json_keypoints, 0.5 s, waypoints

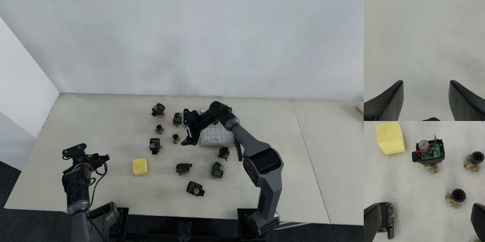R 342 6 152, -5 60 -80, 100 -1 -7, 92. L 197 386 171, 58 28 -77, 44 -90 0, 45. Camera -94 -2 937, 54 2 -84, 4 -100 0
{"right": {"points": [348.3, -66.1, 247.5, 286.3, 6.8, 156.0, 398.2, 5.4, 147.8]}, "left": {"points": [128.0, 352.2, 262.6, 211.6, 356.8, 170.6, 183.0, 415.7, 170.8]}}

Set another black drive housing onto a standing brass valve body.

{"right": {"points": [252.8, -107.0, 227.7, 194.5, -94.1, 109.4, 305.1, -113.3, 106.1]}, "left": {"points": [128.1, 352.4, 262.6, 211.8, 356.9, 170.6, 183.1, 415.8, 170.7]}}
